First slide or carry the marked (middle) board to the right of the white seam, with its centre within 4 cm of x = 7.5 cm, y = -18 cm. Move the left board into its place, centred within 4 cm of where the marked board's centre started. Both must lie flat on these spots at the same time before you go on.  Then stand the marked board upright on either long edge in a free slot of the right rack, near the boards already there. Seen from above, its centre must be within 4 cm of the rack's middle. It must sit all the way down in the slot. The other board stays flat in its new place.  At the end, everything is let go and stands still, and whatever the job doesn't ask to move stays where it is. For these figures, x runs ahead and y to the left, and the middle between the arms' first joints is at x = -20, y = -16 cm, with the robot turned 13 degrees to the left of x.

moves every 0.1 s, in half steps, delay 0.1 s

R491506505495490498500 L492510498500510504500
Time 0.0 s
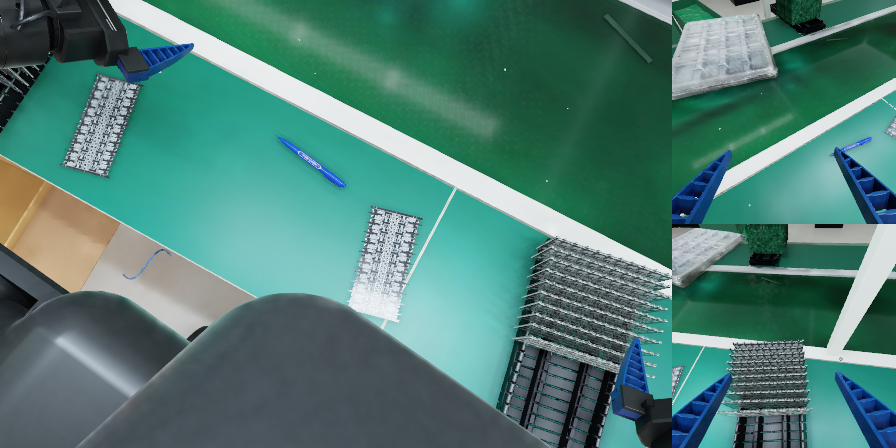C577 R595661250526558577594503467101e535647155 L451660354570556544553501415101e389637264

R483512510486480496500 L485518494500520512500
R484512511486480496500e552476478 L484518495500520512500
R484510513489480497500e557470475 L485518494500522512500e476462527
R480518509485476497500 L483520494498522513500e471454530
R483516510486480496500 L482520496498518513500
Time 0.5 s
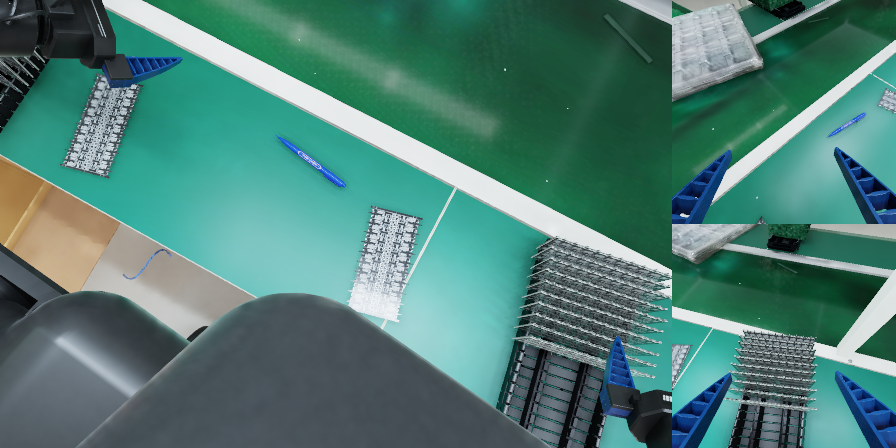C577 R591664252514567573599497484101e547642152 L447665353571563531535506407101e386631269

R484512511488480495500 L483522494498520513500
R481514511486476496500e565460489 L484522493500524512500
R484510511487480498500e568454487 L486518496499520510500e483458528
R483516507484480495500 L485518497499520510500e481450531
R481516511484476495500 L477524492499524514500
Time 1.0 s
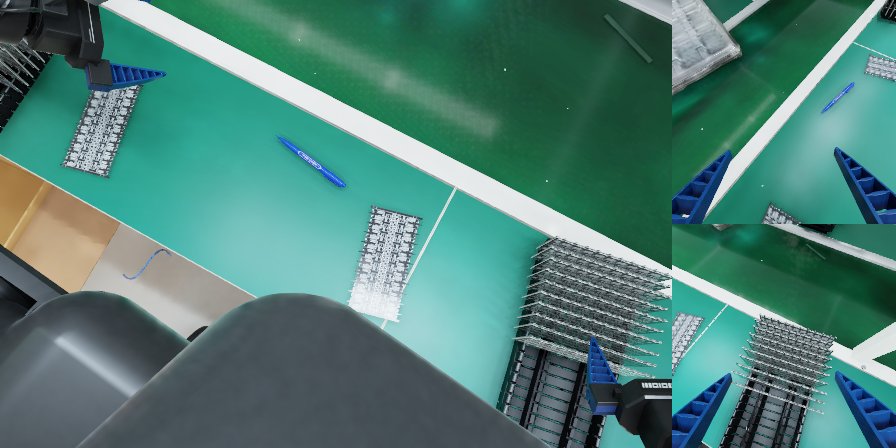C577 R586668255503575566600493503101e560634152 L443670351569570517516508402101e383623277

R484512511489478497500e555464508 L482522492498520513500
R486510512489480497500e557456507 L486516496500520512500
R483516507484478495500 L484520495500522512500e496456534
R483512510486480496500 L484518495500520512500e492450532
R484510511488480495500 L478522494499520514500
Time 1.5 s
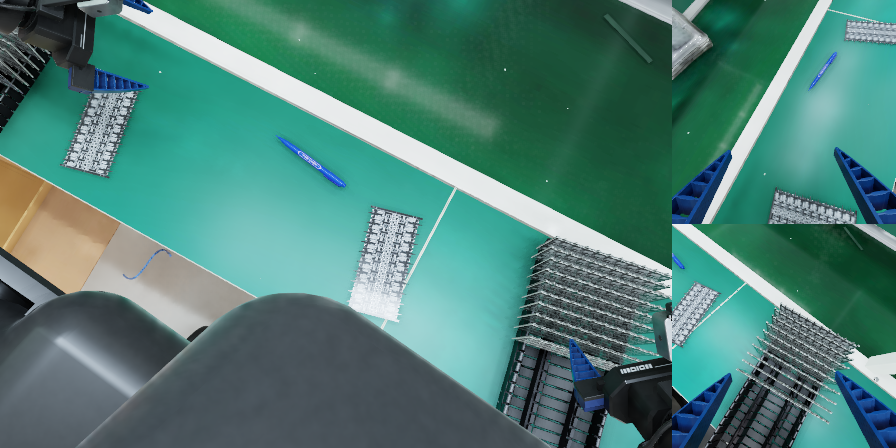C577 R582671257494582557597492523101e573626156 L438675349563578504495508400101e382615285

R482512512486476496500e555456529 L481522495498522513500
R484510511487478498500e554448527 L484518495499520510500
R489512509485480494500 L484518495500520512500e506464531
R484514511485478494500 L481520495499522514500e508456535
R484510511488480495500e534470541 L479518496499520514500
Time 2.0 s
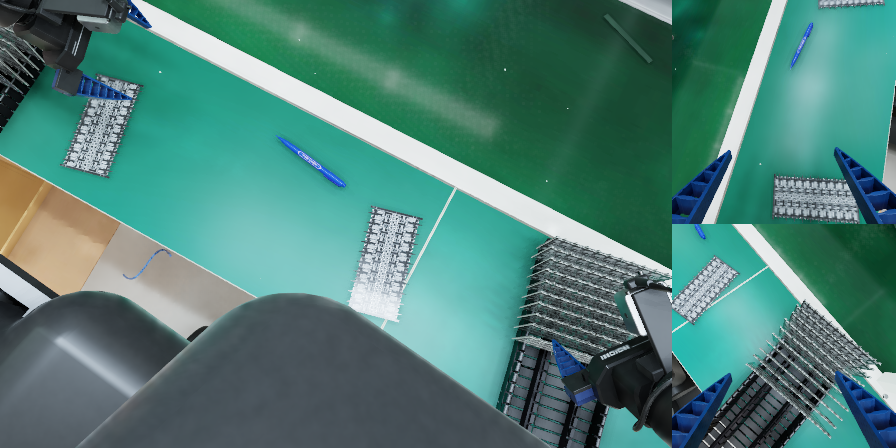C577 R577675260487589544590492543101e583620165 L434680348553584491475506403101e384608292

R484510511489480497500e537464541 L484518495500520512500
R487512510485476494500 L482520496500524512500
R487510510486480496500 L484518495500520512500e516478528
R483508514489480497500 L486518496501520511500e512472525
R480512513486478496500e521478555 L479520496501524513500
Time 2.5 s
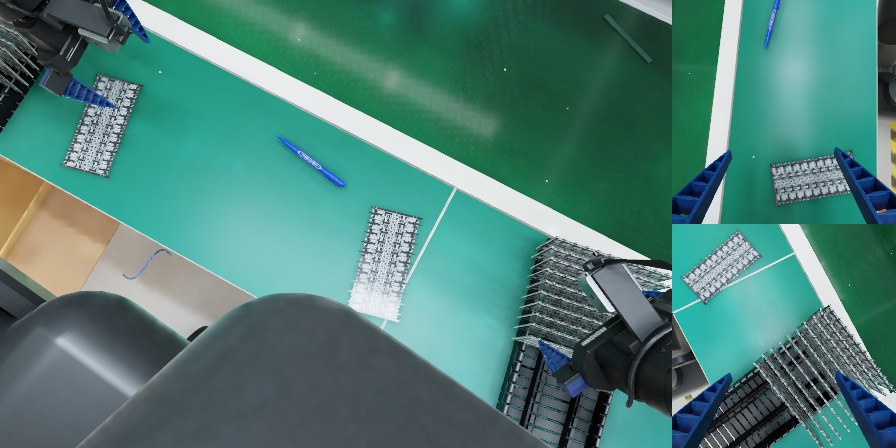C577 R573678261483594530580496559101e589616177 L429685346541589482456503410101e387605298

R480510513487480498500e524468551 L484518495501520511500
R488508511490480494500 L487516498504520507500
R484512511492476493500 L484520495507522508500e501484506
R477514513494478497500 L485520494507520505500e498478505
R477512513496480497500e508482535 L481516495507520505500
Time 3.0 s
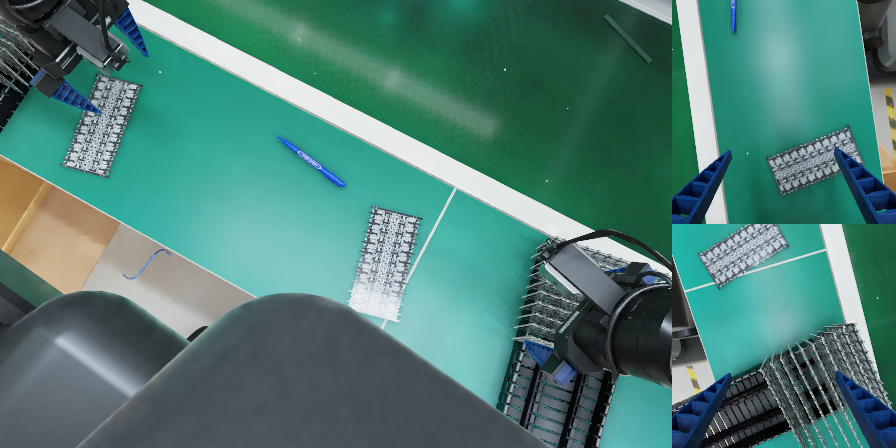C577 R568681264481597518567499574101e592614188 L425690345531593479439503421101e389602301

R479514512500478496500e510474531 L484516495507520505500
R484514509499478494500 L484516495508520507500
R486512508498484497500 L488512495506514506500
R483510510500484496500 L486514496505514504500
R481512511500480496500e505480529 L485516497507518505500
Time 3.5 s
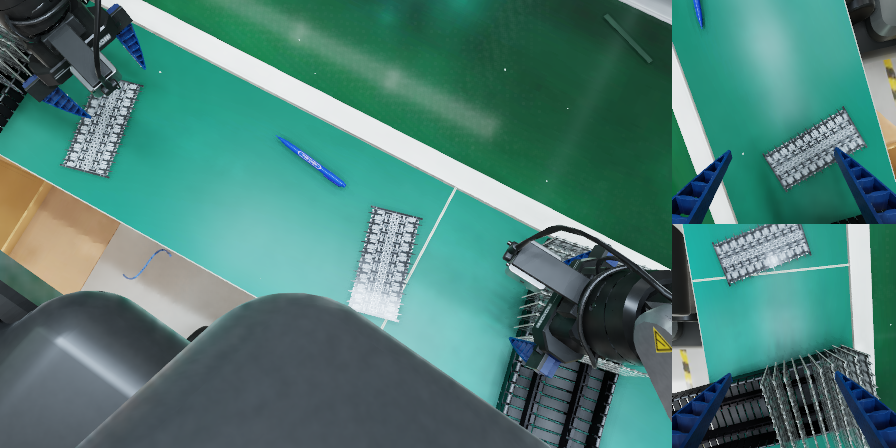C577 R564685267483597514553498585101e593612195 L422694345524595481427504432101e389600300

R474514510500478496500e505476534 L484518495507520505500e499486503
R490510506499484494500 L488512495505514504500e500484504
R483510507500484496500 L487512498506514506500
R480514509500480496500 L487514498507518505500
R476516511498478497500e499488535 L484516495506520506500
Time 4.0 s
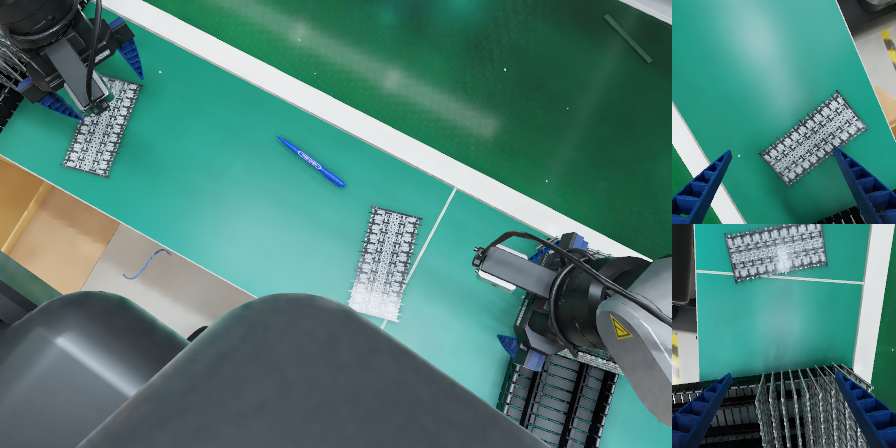C577 R558688269484598511537496593101e593610202 L419698344517597483417505445101e388599300

R482512508498484497500e501480531 L486512496505514504500
R484508509500484496500 L489514497506514503500
R480512509500480496500 L485516497507518505500
R478514510500478496500 L484516495506520506500
R482512508500484496500e497490527 L486512496505514504500
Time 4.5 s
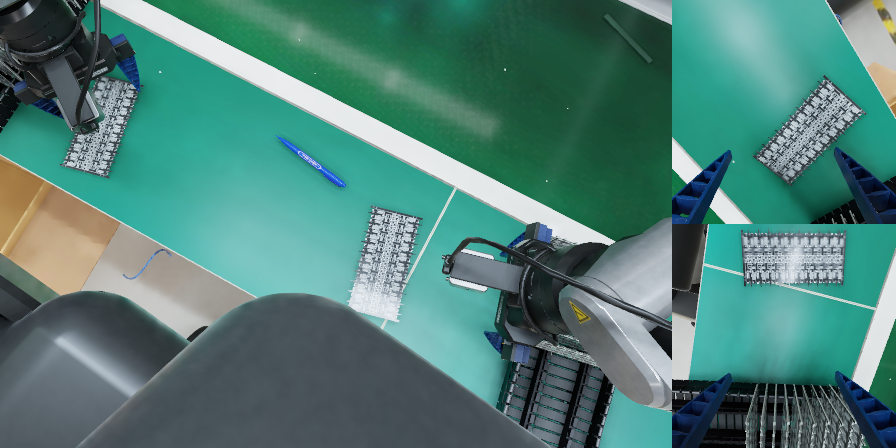C577 R554691271486599508523496597101e592610208 L416701343511598486410504457101e387599299

R482512508500484496500e496486530 L488512495506514506500
R482512508500480496500 L484516495507518505500
R478514510500478496500 L485518494507520505500
R482512508498484497500 L486514496506514506500
R482510508498484497500 L491512496505516504500
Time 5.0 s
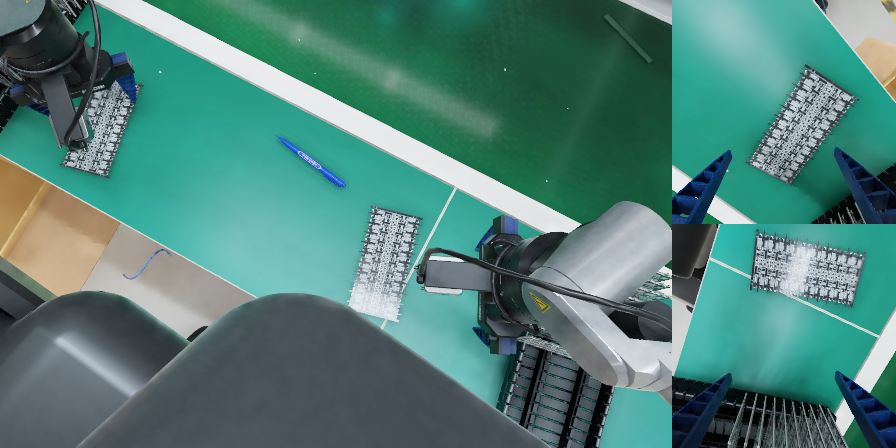C577 R549694273488599505506496600101e590609215 L413705342505599491404502471101e386598298

R480512509500480496500e491488533 L487514498505520504500
R478516510500480496500e490486535 L486516496505520504500
R486510508500484496500 L492512498505514502500
R483510507500484496500 L495510496503514501500
R480514509500480496500 L494508497503520501500
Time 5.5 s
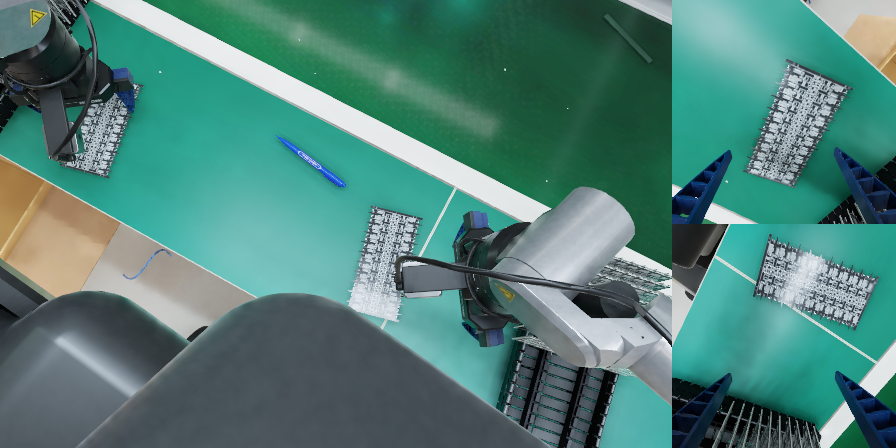C577 R544697275491600503489496599101e586608223 L410708342501600495401501488101e385598297

R475516509500478496500 L497510499503522501500
R483510507500484496500e488490527 L496508497503516501500
R483510507500484496500e486488528 L499508498502514499500
R484512511500480496500 L495508498503520501500
R476516511500478496500 L496508500503522501500
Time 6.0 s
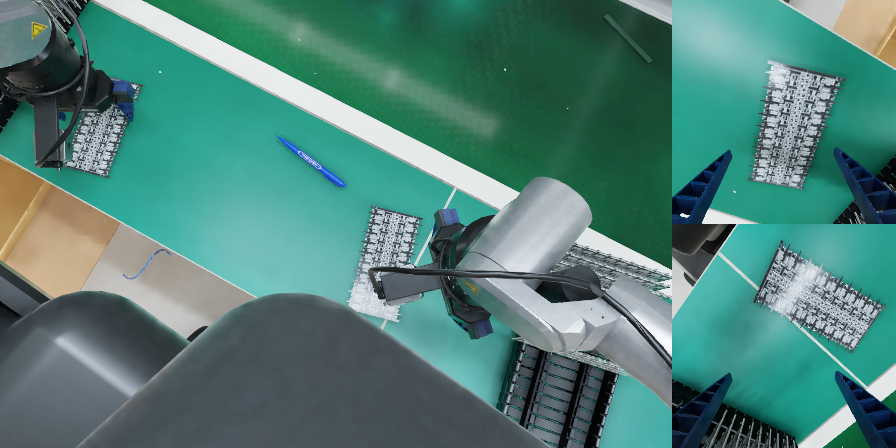C577 R538701277494600501471497596101e582609229 L409710342500600498400500506101e385599297

R483512507500484496500 L498508497500514500500
R483510507498484497500 L497508499502514499500
R481512511500480496500e478494531 L497510499503520501500
R476514511500480496500e475492532 L495510496503520501500
R485510506500484496500 L498508497502516499500
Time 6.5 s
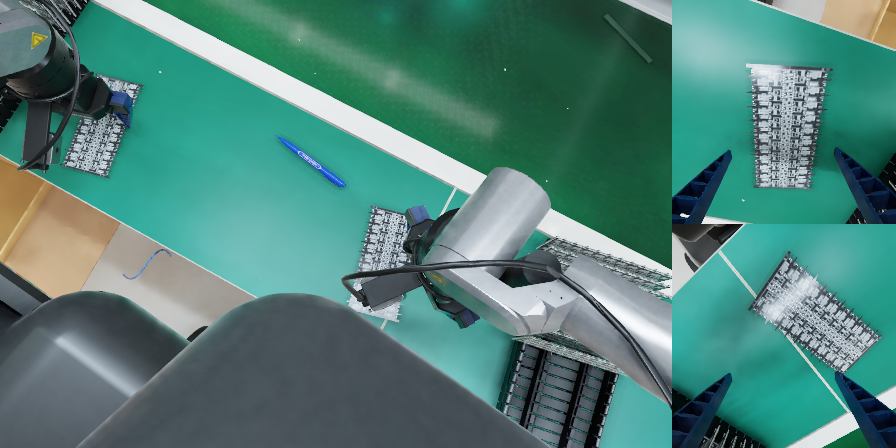C577 R533704279498600500455499589101e577609235 L409712342500600500403500523101e385599296

R484510509500480496500 L496504497500506500500
R481514511500474496500
R482512508499478498500
R485510506500474500500
R484510509500468500500
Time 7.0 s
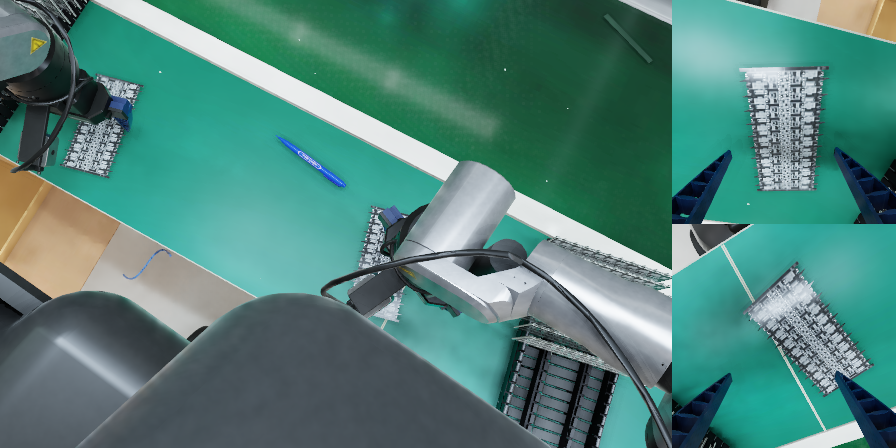C577 R529707281500600500437500578101e573610240 L408712341500600500403500526101e385599296

R490508506499480498500
R491506505500482500500
R489506504500474500500
R489508504500478500500
R490506506500480500500
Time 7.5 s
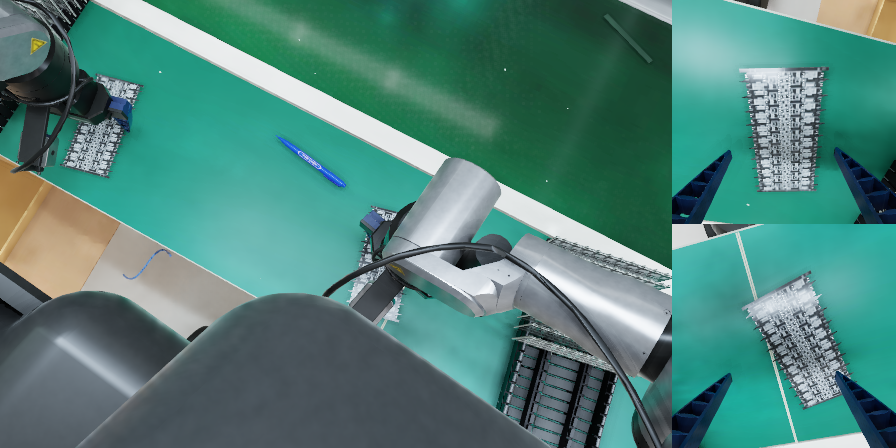C577 R526709283500600500422500562101e570610242 L408713341500600500403500526101e385599296

R491506505500480500500
R491506505500482500500
R492506502500484500500
R493504504500484500500
R493504504499484498500
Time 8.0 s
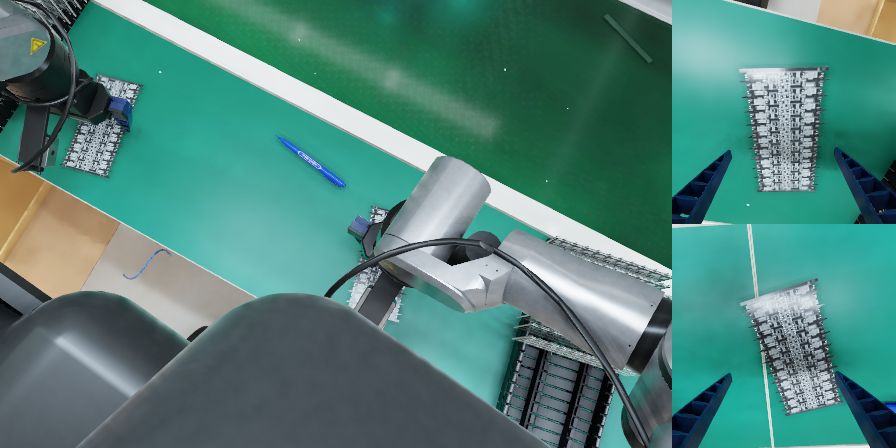C577 R524710284499600500412500548101e568611243 L408713341500600500403500526101e385599296

R493504504499486498500
R492506502500486500500
R495506503500486500500
R493504504500486500500
R493504504500486500500
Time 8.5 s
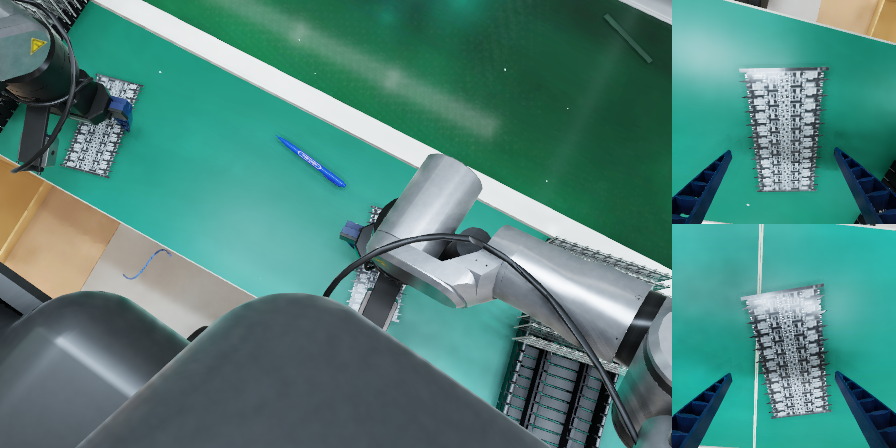C577 R522711285500600500407500536101e566611245 L408713341500600500403500526101e385599296

R493504504500484500500
R492506502500484500500
R493504504500488500500
R497502502500494500500
hold
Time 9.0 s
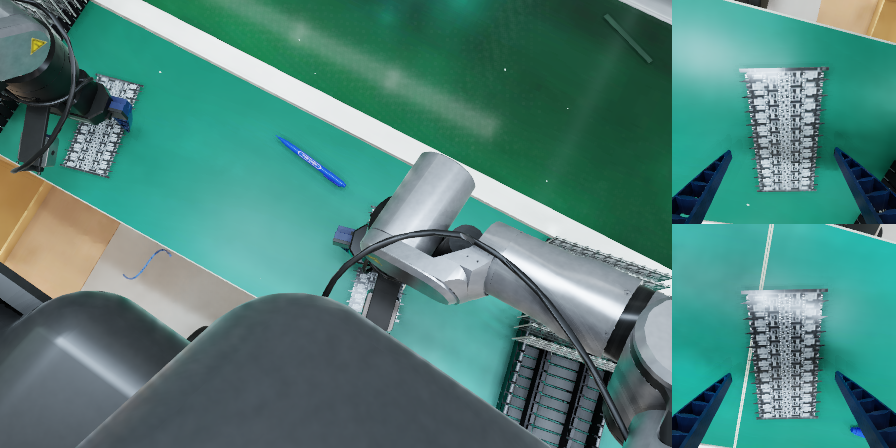C577 R521712286500600500403500525101e564611246 L408713341500600500403500526101e385599296

hold
hold
R498504501500500500489 L501506502500500500490
R498508501500500500489 L500510504500500500490
R497512499500500500494 L500510504500502500494
R499512498 L499510503
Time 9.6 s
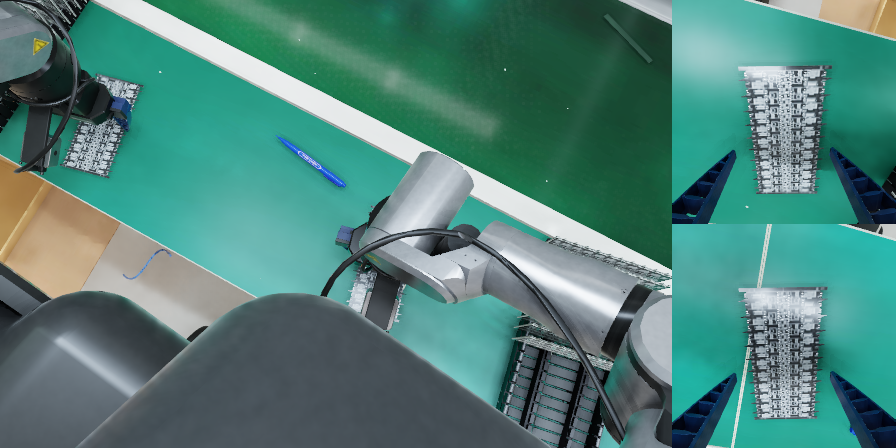C577 R520713286500600500403500525091e564612246 L409714342500600500403500526092e385601296

R499510498 L498510501
R500508500 L498508501
R497510499 L499508503
R497510499 L499508503
R499510498 L498508501
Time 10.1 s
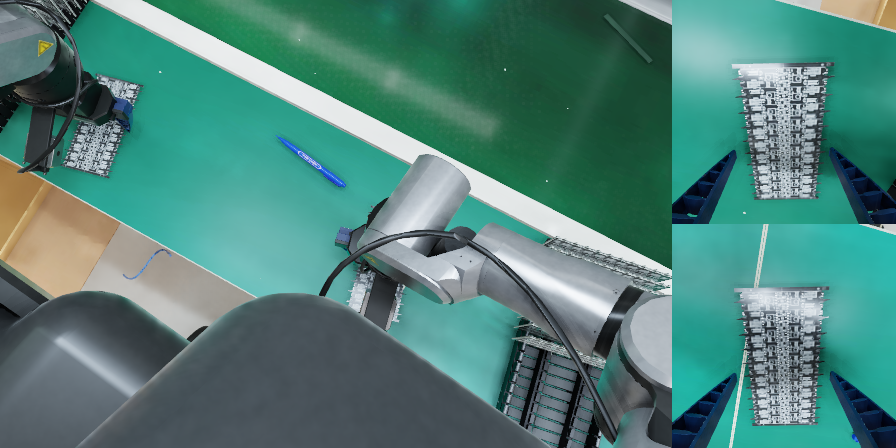C577 R520715286500600500403500525091e563613246 L408716343501600500403501526092e385603296

R502510499 L498508501
R500510500 L500510500
R499510498 L500510500
R499510498 L499508498
R501510497 L500506500
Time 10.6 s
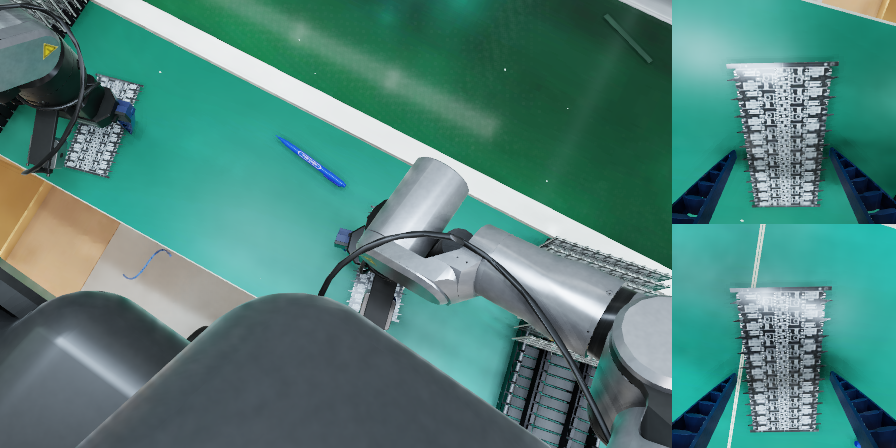C577 R520717286500600500403500525091e562614246 L408719343500600500403500526092e386606296

R499506498
hold
L501504497
L501504497
L500502496
L500502496
L501502497
L501502497
R500502500 L500502496
L500502496
L501502497
L501502497
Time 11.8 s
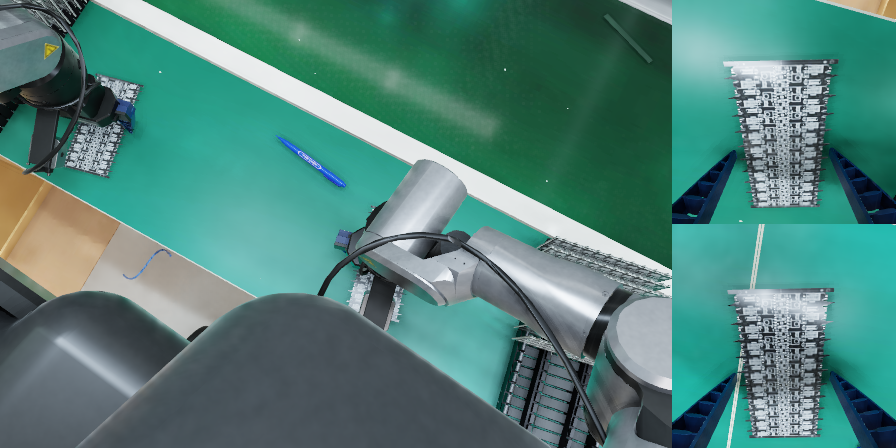C577 R520719286500600500403500525091e562615246 L408719343500600500403500526091e386606296

L500502496
L500504496
L501502497
L501502497
L500502496
L500504496
R500502500 L501502497
L501502497
L500502496
L500504496
L501502497
L501502497
L500502496
L500504496
L501502497
L501502497
R500502500 L500502496
R500504500 L500504496
L501502497
L501502497
L500502496
L500504496
L501502497
L501502497
L500502496
L500504496
R500502500 L501502497500500500469
R500500500 L501502497500500500469
R500500500500500500469 L500502496500500500483
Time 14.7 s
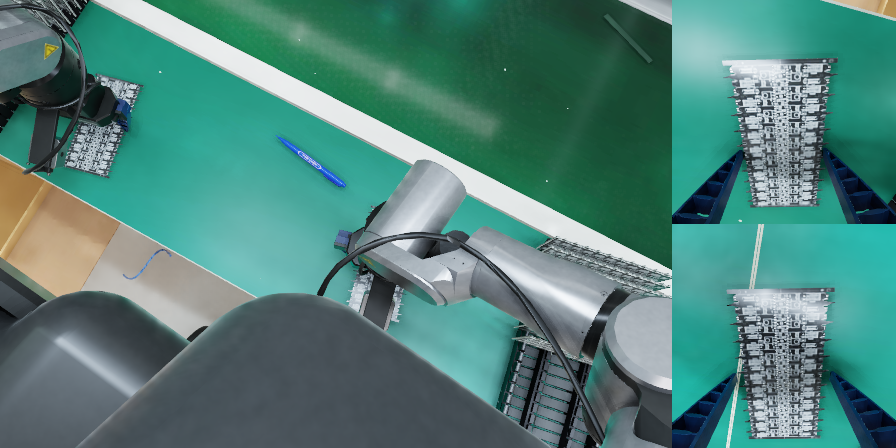C577 R520719286500600500403500525091e561615246 L408719343500600501403500526077e386606296

R500500500500500500469 L500502496500500500485
R500500500500500500482 L500502496498500501485
R502500499500500500484 L500502496498500501485
R502500499500500500484 L502502495
R500500500500500500484 L500502496
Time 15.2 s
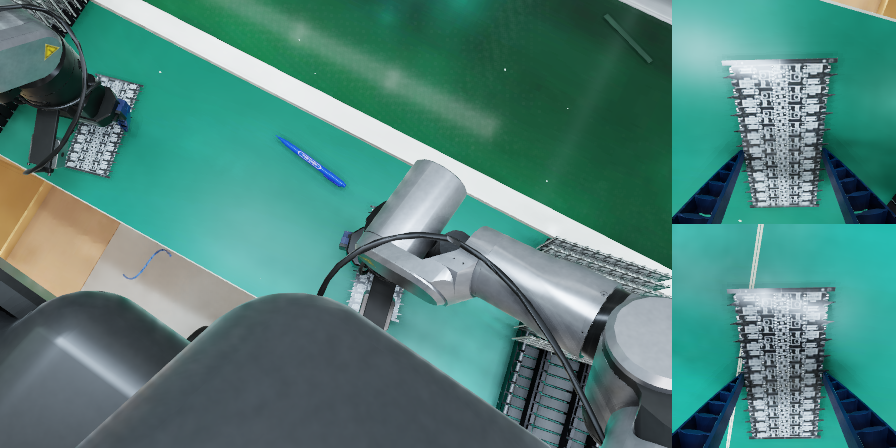C577 R520719286500600500403500525076e562615246 L408719343500600501403500525076e386605296

L500502496
L500502496
L500502496
L500502496
L500502496
L500502496
L500502496
L500502496
R517474481500510500490 L522474486500504500490
R533446465500520500490 L543444474500508500490
R533458473502514499490 L539458483500508500490
R522482483502508499490 L526486490
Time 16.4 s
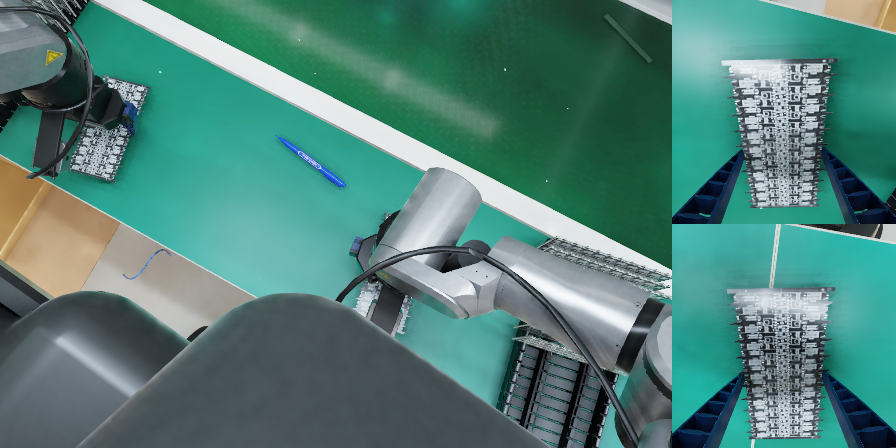C577 R525713281500600500406500534076e568612243 L415712340500600500404500528076e385601296

R519496480500506500490 L524498486
R522498478500506500490 L526498485
R520500478500506500490 L526498485500504500490
R520498478500506500490 L527498487
R520498478500506500490 L527498487
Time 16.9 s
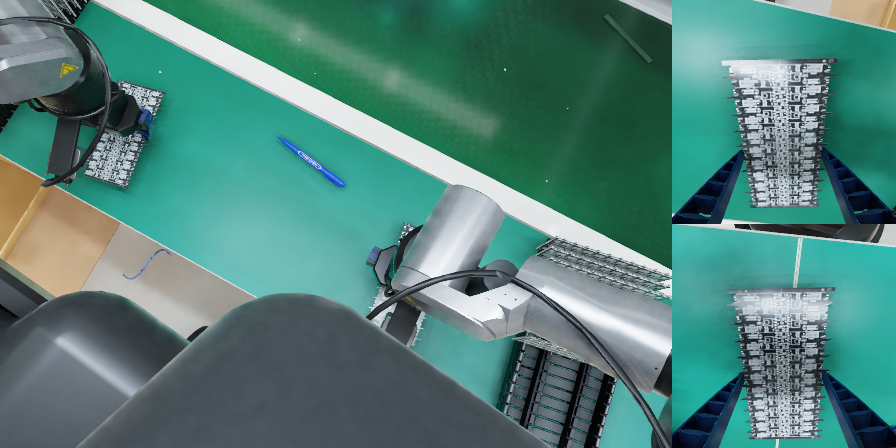C577 R529712276500600501408500539076e574610239 L421712336500600500404500529076e386600297

R516500484 L522500490
R514500483498506501490 L520500491500504500490
R515500482500506500490e516508480 L523498487
R519500480500506500490e519508476 L526498485
R516500480498508501490 L527500487
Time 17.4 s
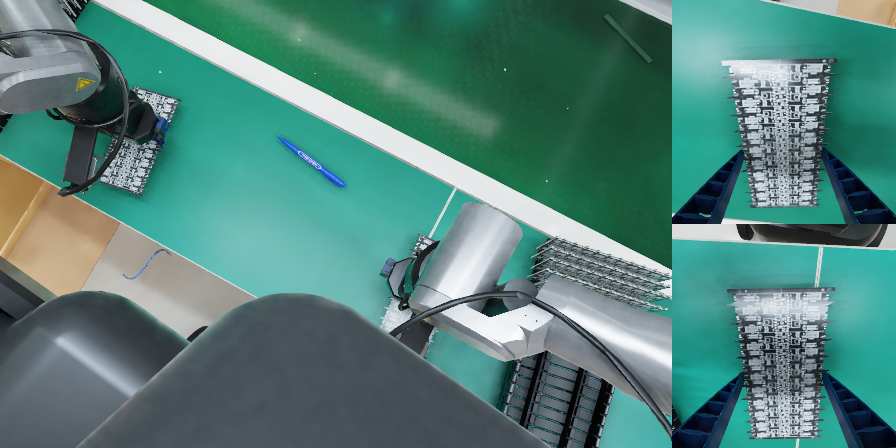C577 R534712272500600500410500543076e578610234 L427712333500600500405500530076e387602298

R517498481500506500490 L527500487498504501490
R517498481500506500490 L527498487
R519500480500506500490 L527498487
R515500485 L522500490
R509504488 L522500490500504500490
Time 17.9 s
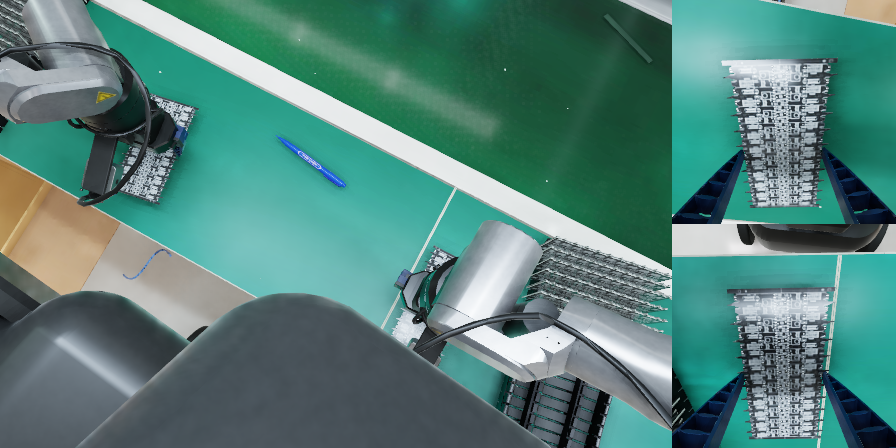C577 R538712267501600500412501548076e581610230 L433712330500600500405500532076e388605298

R505508493 L524498489
R505510493500502500490 L527498487
R506510494 L525500488
R508510493 L527500487500504500490
R508510493 L527498487
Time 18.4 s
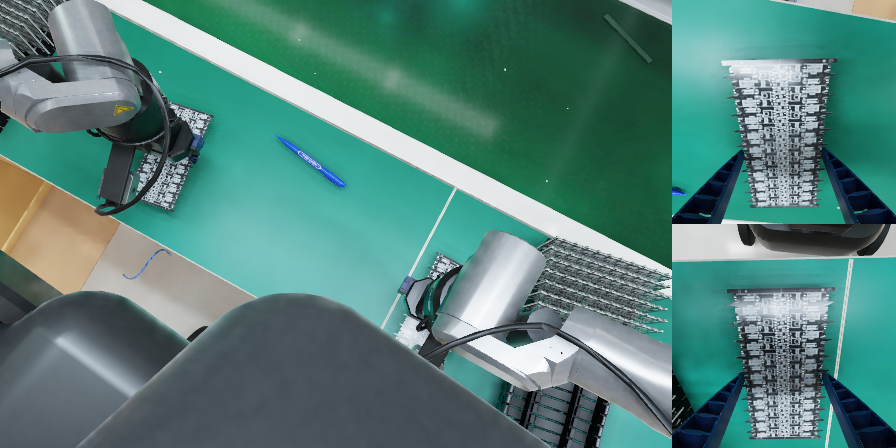C577 R539715266500600501412500548076e582611228 L440712327500600500406500533076e390608299

R508510493 L527498487
R509508495 L520500491
R505506497 L520500491500504500490
R503506498 L524498489
R503506498 L527498487
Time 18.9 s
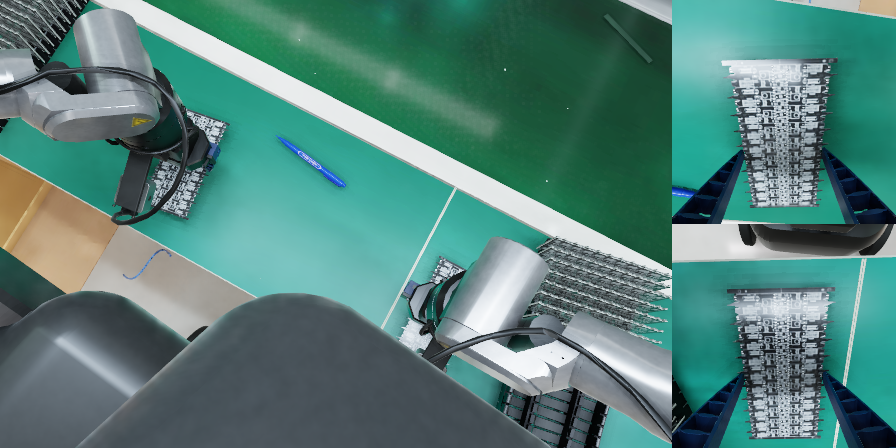C577 R540716265501600501412500548076e582612227 L445712325500600500406500535076e392612300

R502506499 L527498487
R502506499 L527500487500504500490
R500506500 L527500487
R501506497 L525498488
Re501512493 L520498491
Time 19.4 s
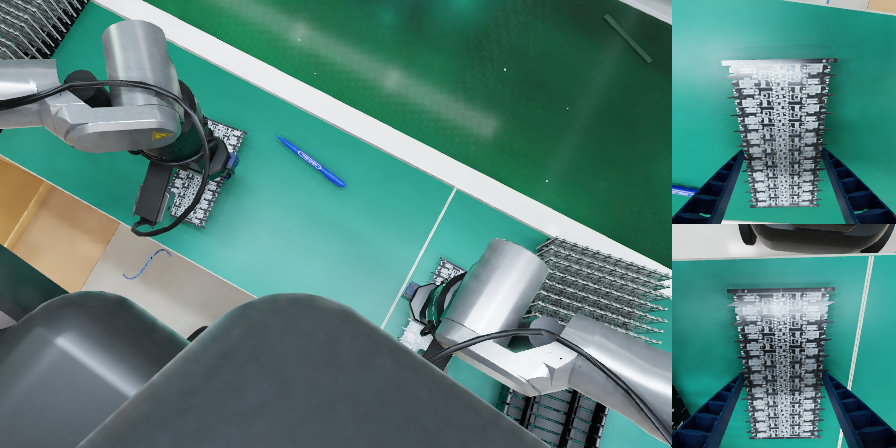C577 R540718265501600501412500548076e582613227 L452712321500600499407500536076e395616301

R500502500500502500525e501510493 L520498491
R501500502500502500525 L524498489500504500490
R503498501500502500518 L527498487e518500515
L527500487e519498517
L526498490
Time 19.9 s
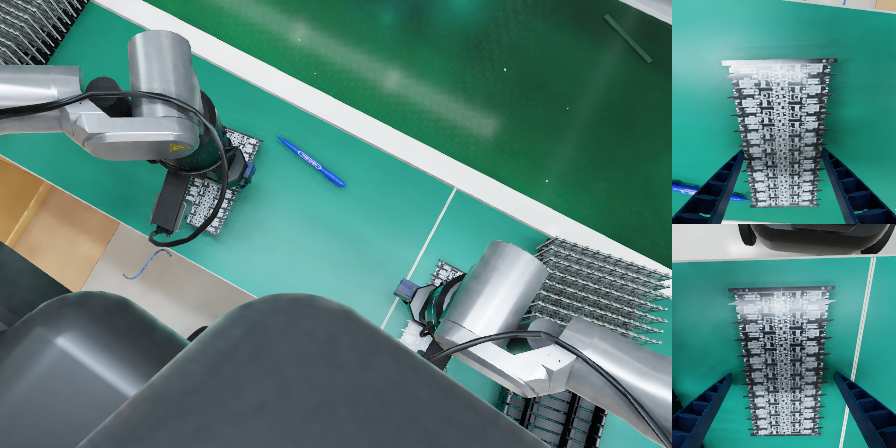C577 R540719264501600500413500549100e582614226 L458712318500600499407500537076e399618303

L526498490502504499490
L525498488
L519498489e518496515
R499496498 L522498490e522494520
R498494497 L523498492501504502490
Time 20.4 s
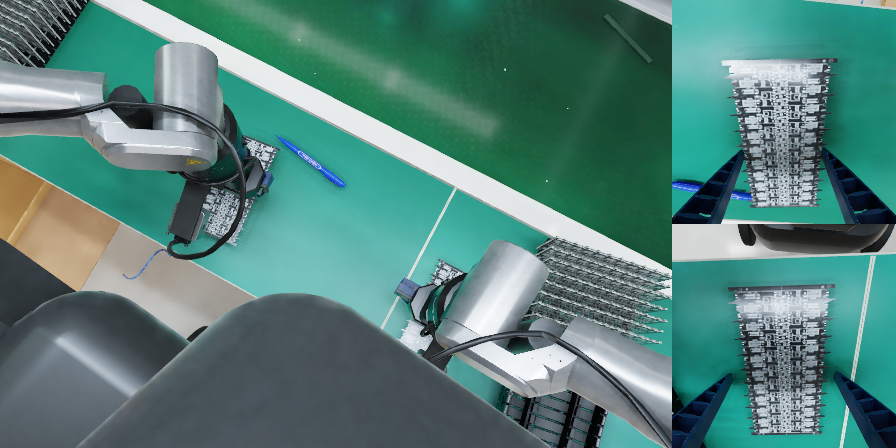C577 R540718264501600500413500549100e582614226 L464712315501600500408501538076e403619305

R498494497 L525498488
R499494498 L525500488
R498492501 L525500488e525498516
R498492501 L527498487500502500490e527492519
R499492498 L526498493
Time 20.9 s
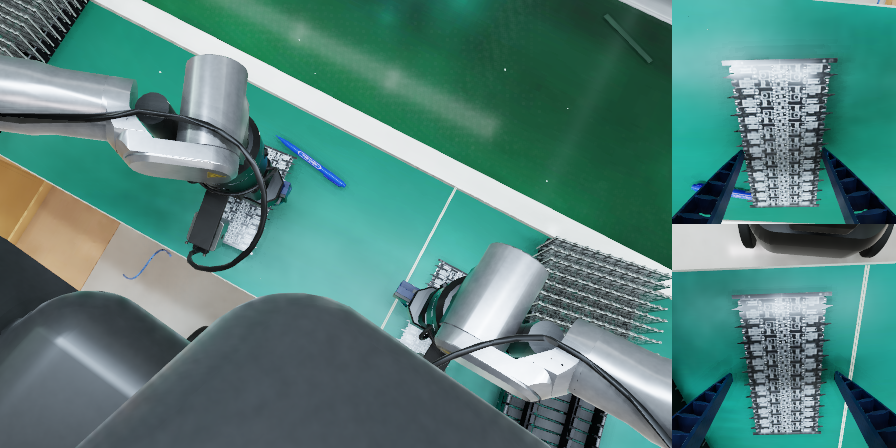C577 R540717263500600500413500549100e583613226 L471712311500600500408500540076e409621308

R500492500 L521498493
R499496498 L520498491500504500490
R498498497 L522500490e528492517
R496500493 L525500488e531490519
R497500490 L525498491
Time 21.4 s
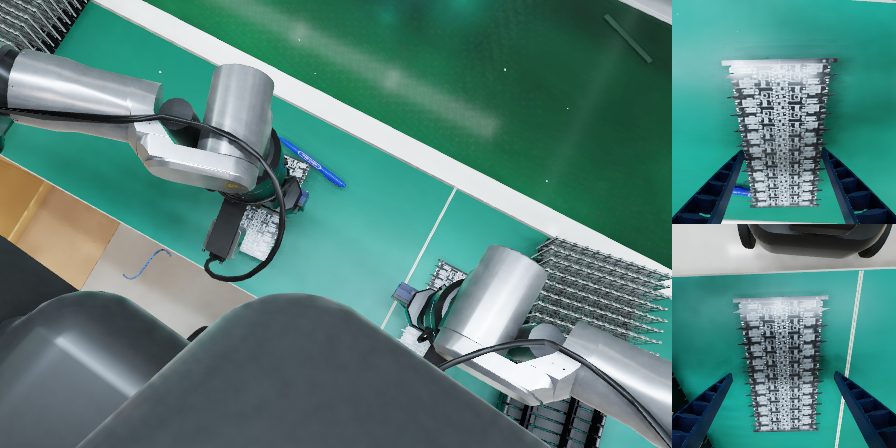C577 R539716262500600501413500549100e583613225 L477712308500600499409501541076e415621311

R496500489 L526498490501504502490
R497502490 L524498489
R497502490 L526498490e531490515
R498502492 L521500493e528482517
R499500494 L519498494
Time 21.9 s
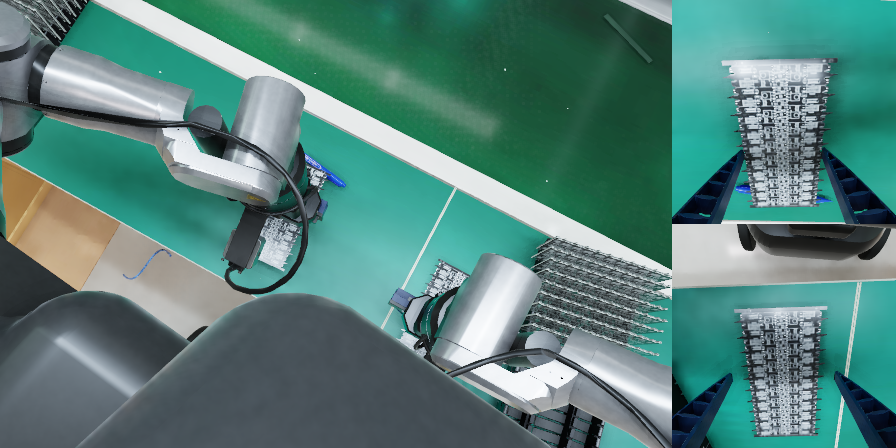C577 R538716260500600501413500549100e583613225 L484712305500600500409500542076e423621313

L522500490500504500490
L525500488
L525498488e534490511
L525498488e536484514
L527498492502504499490
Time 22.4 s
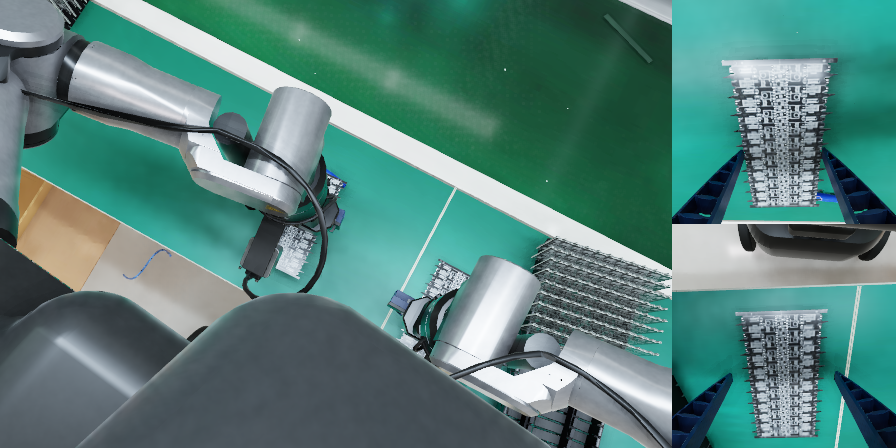C577 R538716260500600500413500549100e583613225 L490712302500600500410500544076e430621315

L528500489
L520500491
L519498494e530484508
L521498493501502502490e536480512
L527498492
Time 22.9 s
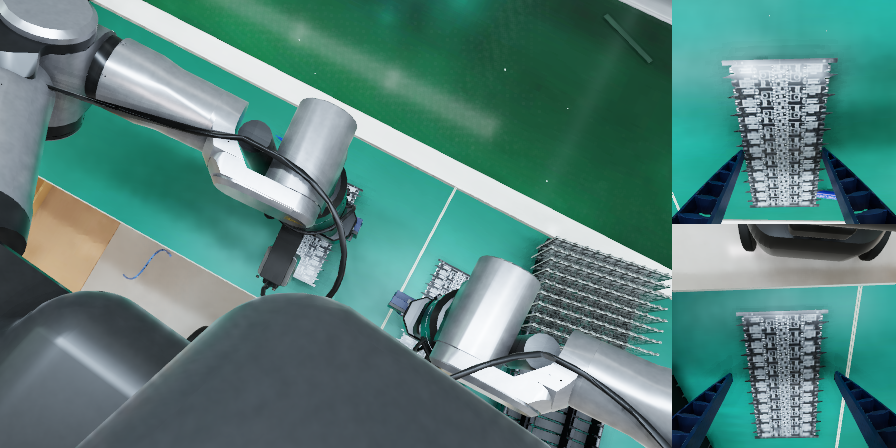C577 R538716260500600500413500549100e583613225 L496712299500600500411500545076e437620316

L527500487
L525500488500502500490
L524498489e534486504
L524498489500504500490e537482505
L521498493
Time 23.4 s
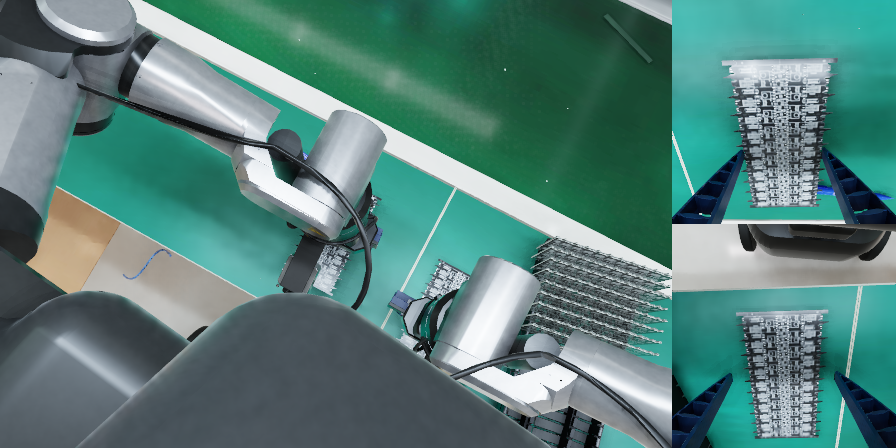C577 R538716260500600500413500549100e583613225 L502712296500600499412500547076e446619316

L520500491
L524500489
L525498488e536488498
L525498488500502500490e537484500
L526498493
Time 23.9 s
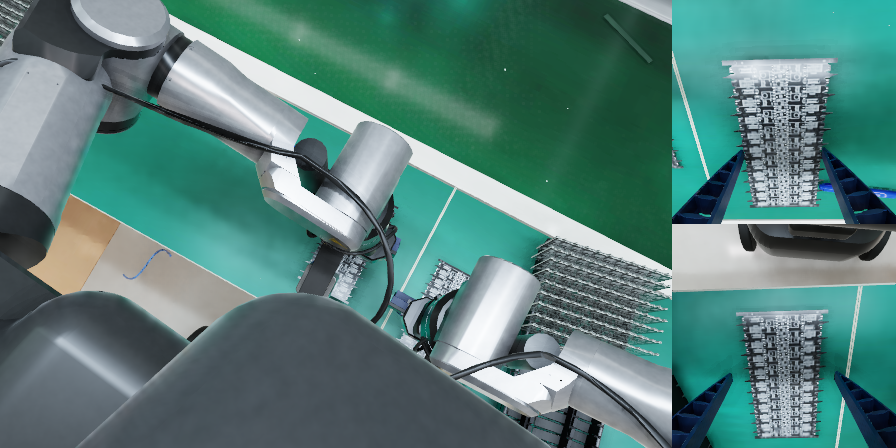C577 R538716260500600500413500549100e583613225 L509712293500600499412500548076e453618316

L526500490502502499490
L527500487500502500490
L517500493
L513506495e526490497
L516516496e528492493
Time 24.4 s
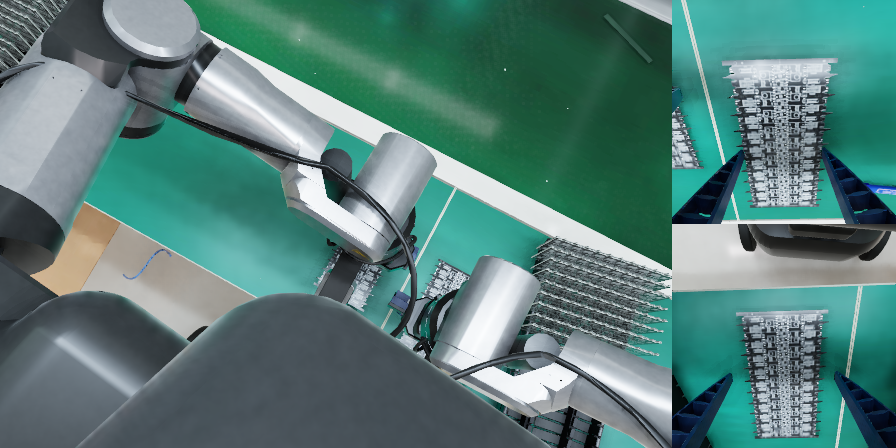C577 R538716260500600500413500549100e583613225 L514713290500600499412501548076e459618314

L518520495503504501490
L512516493
L509516495
L506522499
L502514499500500500514
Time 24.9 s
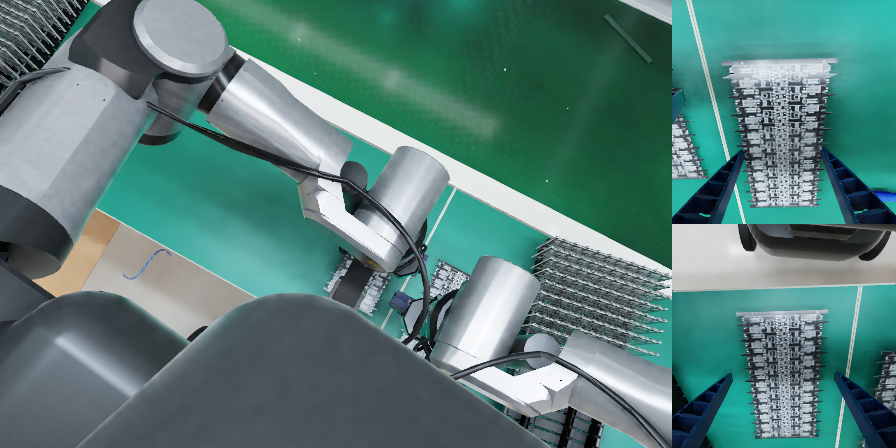C577 R538716260500600500413500549100e583613225 L517718289500600500413500549076e464618312

L500504500500500500509
L501500502500500500505
hold
hold
hold
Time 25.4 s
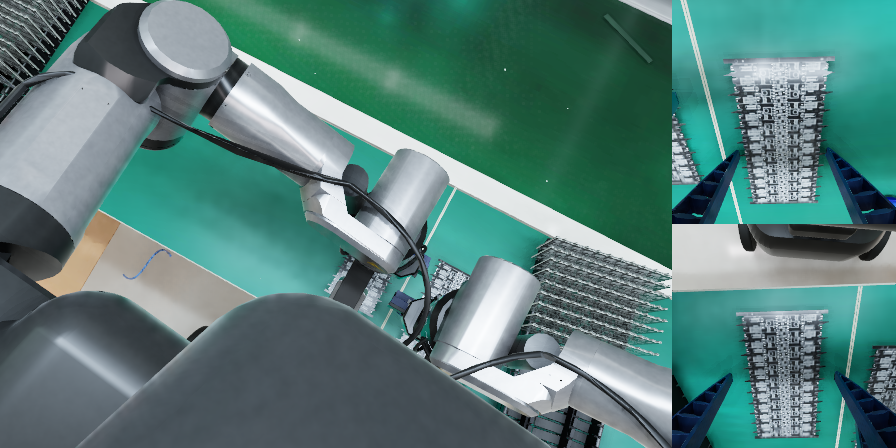C577 R538716260500600500413500549100e583613225 L517718289500600500413500549085e463618312

L497488499498500497500
L493476499496500493500
L490472503495498491500
L490472503495498491500
L495482503
L493484504498500492490
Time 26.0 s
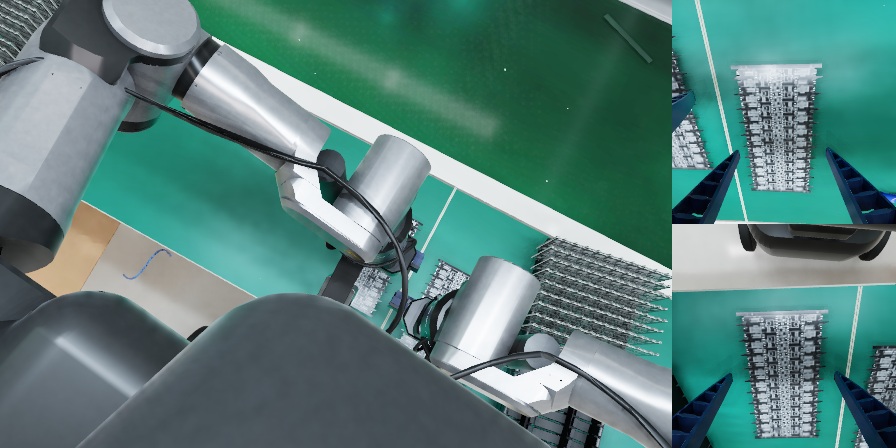C577 R538716260500600500413500549100e583613225 L515713289505600496413507549085e456615316

L489478501495498487490
L482476505492498486495
L483476503492498486500
L483476503494498485493
L483476503492498486493
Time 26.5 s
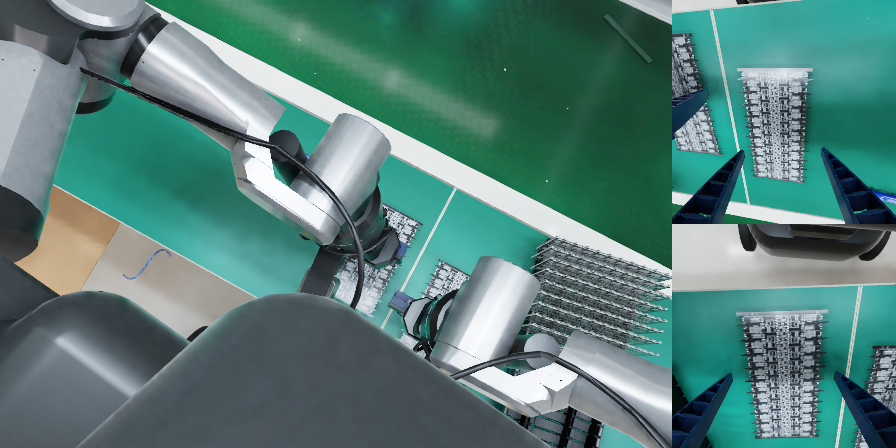C577 R538716260500600500413500549100e583613225 L512708288517598491414519548074e446613319

L481476504492498486500
L484476504494498485500
L483476503492498486494
L483476503492498486494
L481476504493498488500
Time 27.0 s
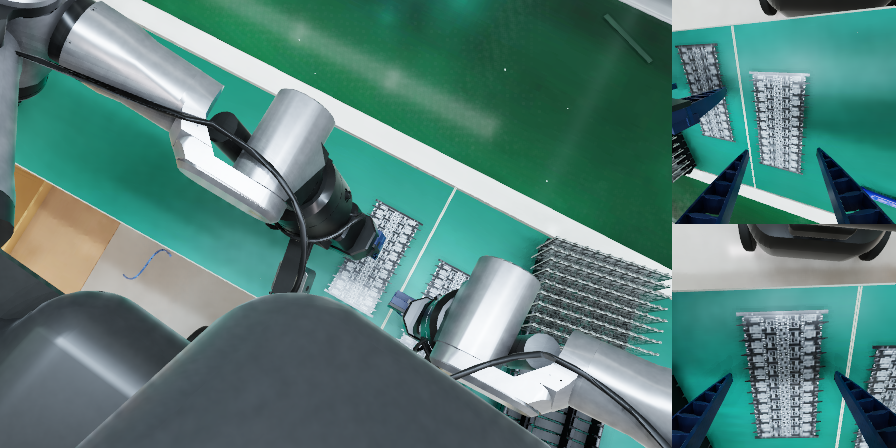C577 R538716260500600500413500549100e583613225 L508701289531594483417535544064e430608320

L481476504495498487500
L490484503498498492500
R504500507 L490488503496500493493
R508500514 L492482502494500490493
R511500519 L485484506495496491500
